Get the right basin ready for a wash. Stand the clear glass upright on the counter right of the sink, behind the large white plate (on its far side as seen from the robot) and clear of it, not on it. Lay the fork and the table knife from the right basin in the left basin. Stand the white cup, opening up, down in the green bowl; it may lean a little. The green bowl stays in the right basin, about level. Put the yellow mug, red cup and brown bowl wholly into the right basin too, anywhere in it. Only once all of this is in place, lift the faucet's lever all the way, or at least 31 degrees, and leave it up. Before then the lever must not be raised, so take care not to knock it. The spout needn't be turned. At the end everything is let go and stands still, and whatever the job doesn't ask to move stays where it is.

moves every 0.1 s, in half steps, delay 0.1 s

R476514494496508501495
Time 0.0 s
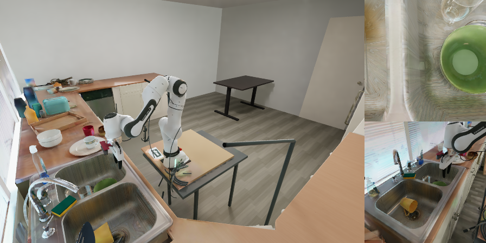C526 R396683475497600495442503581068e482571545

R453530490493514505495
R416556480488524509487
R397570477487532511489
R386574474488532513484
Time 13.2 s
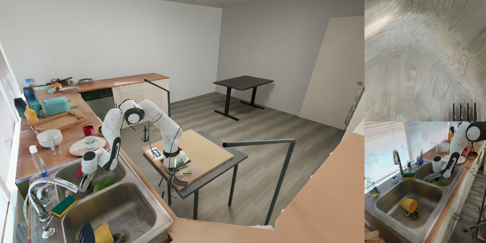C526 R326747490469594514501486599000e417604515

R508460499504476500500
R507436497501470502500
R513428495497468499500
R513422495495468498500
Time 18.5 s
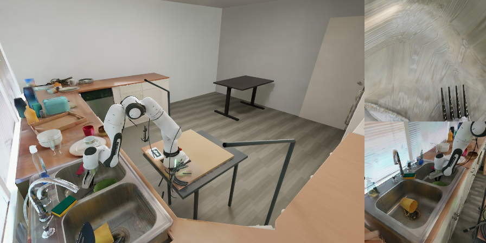C526 R331741491473596509492489599023e419599521

R523424498495470498490
R525424499495472498490
R516458498497484497490
R508488499
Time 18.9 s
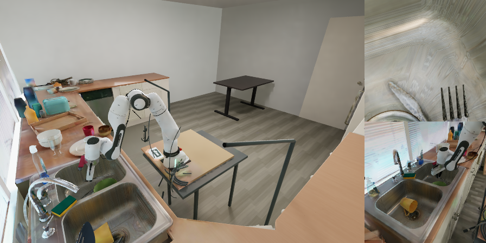C526 R335726490472596501472491596023e426590529

R502510499
R499504498
hold
hold
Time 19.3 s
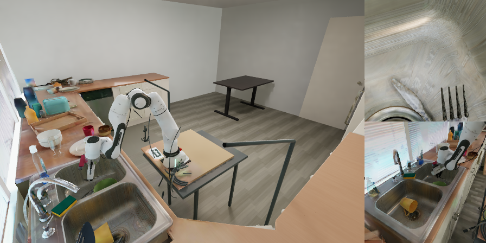C526 R335726490473596500471492595023e426589530

hold
hold
R513474489500502500490
R523448476500506500490
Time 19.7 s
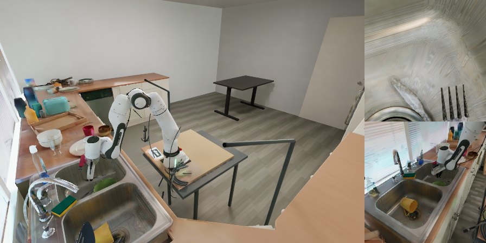C526 R336726490473596500471492595023e428588530

R542412459500510500490
R554400450500510500490
R566402441500514500490
R572410437500520500490
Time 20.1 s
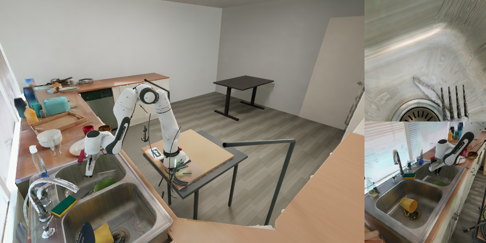C526 R344708481472596501477492597023e440580531

R581428425500524500490
R587440418500528500490
R592462416498532501490
R594476414498532501490
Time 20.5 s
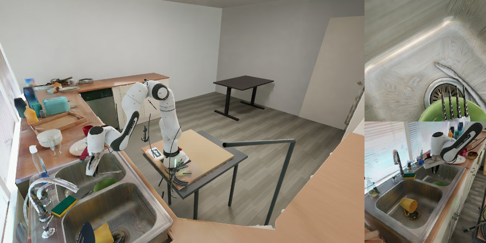C526 R361694465473596506496493600022e454575531

R595492411499534503490
R594498409499536503490
R593510407501534502490
R590520409501532502490
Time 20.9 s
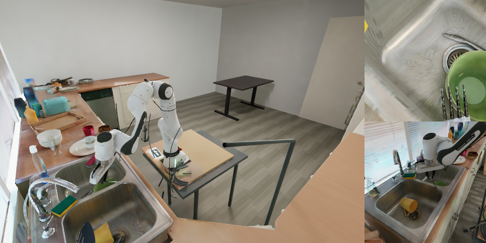C526 R382692447474596511521495598022e458575527

R580542410501528502490
R573556411499524503490
R561582417499516503490
R552594421501510502490
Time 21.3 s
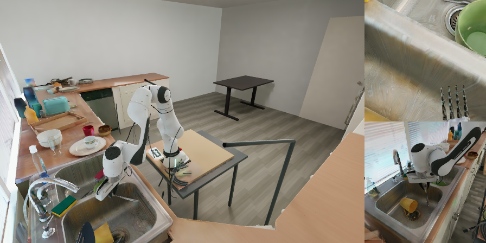C526 R400701429476596515539495592022e453580516

R542606429
R534610432
R530610438
R531610439e506570412
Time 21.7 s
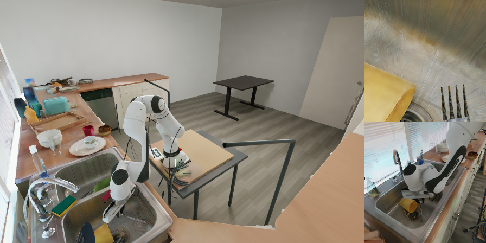C526 R410723415477596516541494591022e446592500

R515594460e520556428
R505578479
R494550496
R489534498
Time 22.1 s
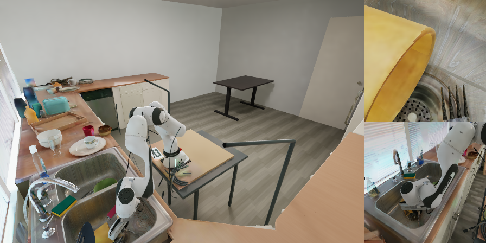C526 R414741409477596517541494591022e447602487

R495514498499500503514e520508484
R500504496499500503514e524500489
R501500497499500503512
hold
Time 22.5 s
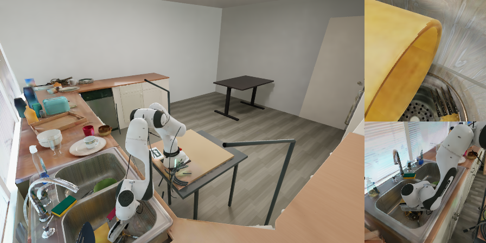C526 R414744408476596516542495591034e449604485

R494502502
hold
hold
hold
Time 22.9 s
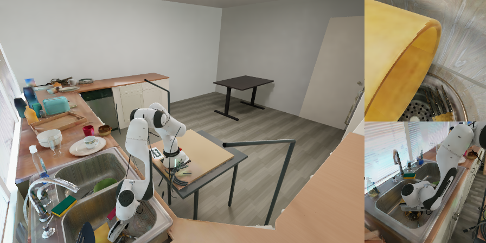C526 R414744408476596516542495591035e449604485

hold
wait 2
R499468503500498500500
R497436503
R491394527499488496500
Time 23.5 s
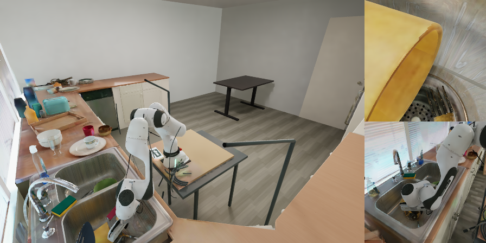C526 R413741408475596516541496591035e449602487

R488380547498480490500e530414581
R480376561496474489500e531412595
R483376558496472491500
R475388565496466489500
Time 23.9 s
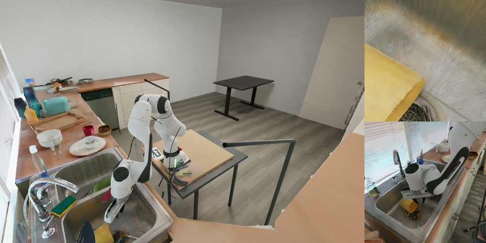C526 R409716416477597510526496596035e454587503

R460398577496460484500
R443422588497452482500
R465462556498468488500
R465476554499466485500
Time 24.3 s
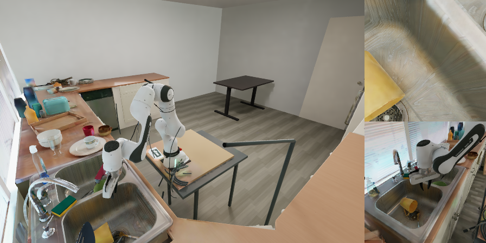C526 R400697431484599503497497600035e459576521

R478486532498472490500
R448478562499466485500
R468490546501470491500
R454494560501462485500
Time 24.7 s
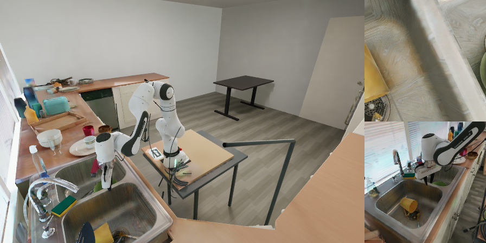C526 R392694441491600500474498597035e459575526

R468494540500470489500
R440502563501466487496
R424512577505452485500
R403536588506454483500
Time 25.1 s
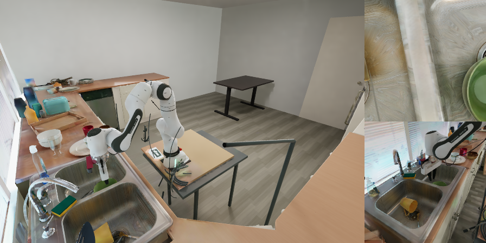C526 R382694453499600501449499586033e456575528

R397548579505462485500
R410570557504472492500
R412580550502482495500
R412586546501490497500
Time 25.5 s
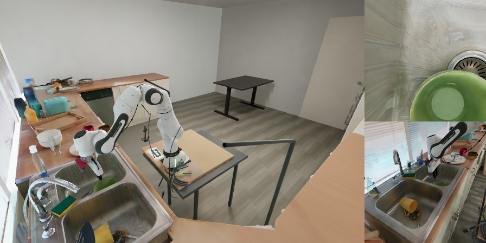C526 R362706469507600506430501571032e443581523

R415588540501494497500
R434570525
R448554520
R475520507
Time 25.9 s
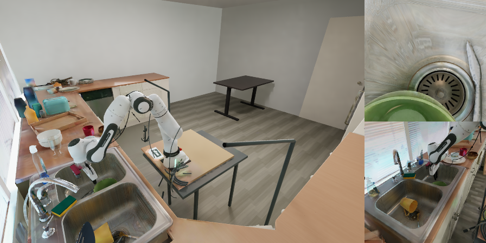C526 R346722478508599507427500568032e429591518

R494504500
R504494494
R505496496
hold
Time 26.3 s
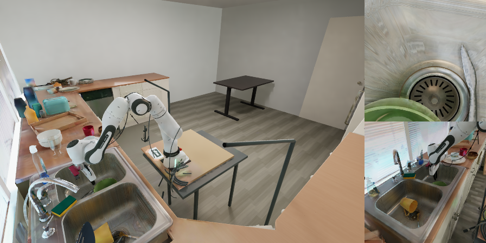C526 R344724478507599507427501568032e427593517

hold
hold
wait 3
R478512508499498498500
R456524514501498497500
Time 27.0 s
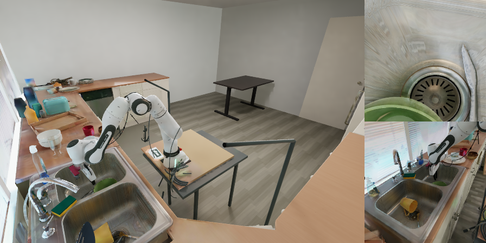C526 R344724478508599507427501568032e426594517

R444560517
R453588511
R474590504
R481574501
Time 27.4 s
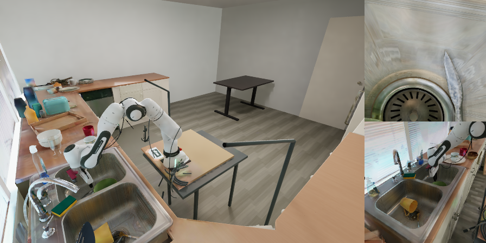C526 R336737482509599508426502568032e418603515

R490546497
R494534496
R497522499
R497514499
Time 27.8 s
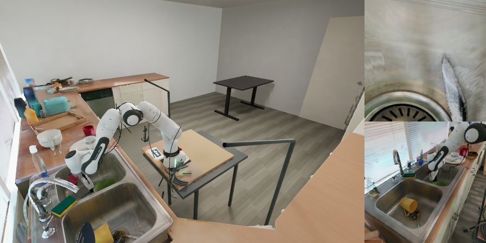C526 R335746482509599507426502567032e414609514

R497510499
R497510499
R495508498500500500484
R495506498500500500484
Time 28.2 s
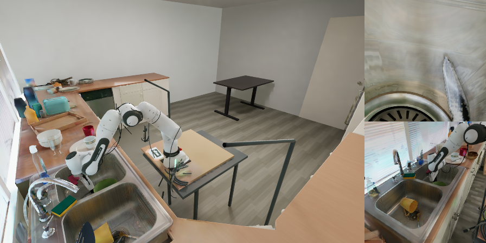C526 R335748482509599507426502567028e413610514

R497506499500500500475
R499506498500500500483
R499506498500500500484
R499506498500500500485
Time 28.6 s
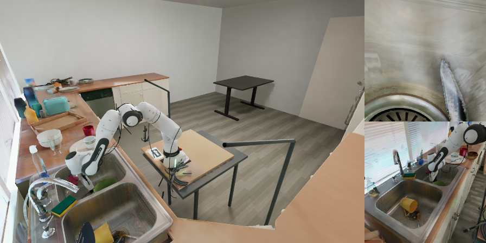C526 R334748482509599507426502568016e413610514

R499506498500500500485
R499476498
R499446498
R500418500
R504414505
R504456505
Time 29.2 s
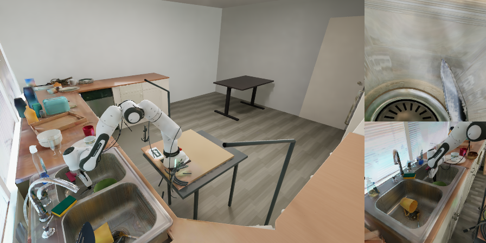C526 R334737481509599507426502568016e416605515

R501490504
R499506503
hold
R498496501
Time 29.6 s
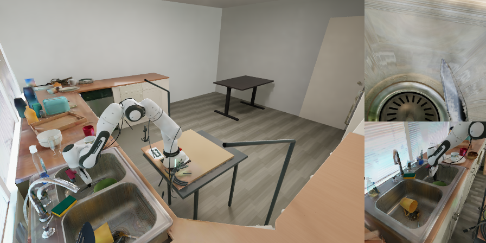C526 R334734482509599507426502568016e418603516

hold
hold
hold
hold
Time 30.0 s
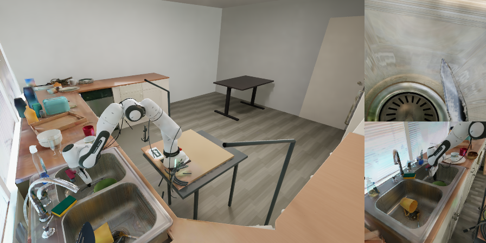C526 R334734482509599507426502567016e418602516

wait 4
R507468497
R517434494
R539390483500504500490
R552378474501508497490
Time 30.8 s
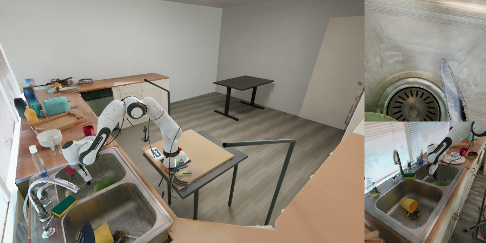C526 R336725481509599507427502568016e422597518

R571388461501516497490
R580402451501522497490
R596428438499528498490
R604442429497534499490
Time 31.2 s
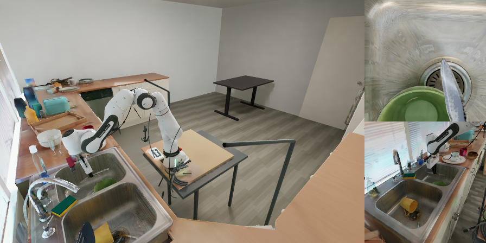C526 R351702472511599506436502577016e436585522

R610464423497538499490
R611474420499540498490
R612482417499542498490
R610480418497542499490
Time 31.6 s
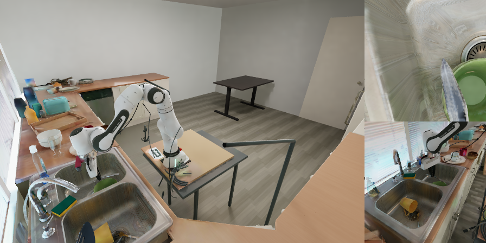C526 R373694456513599502461503592016e448579524

R611484420497542499490
R612490417497542497490
R605518416497538497490
R599540416497534499490
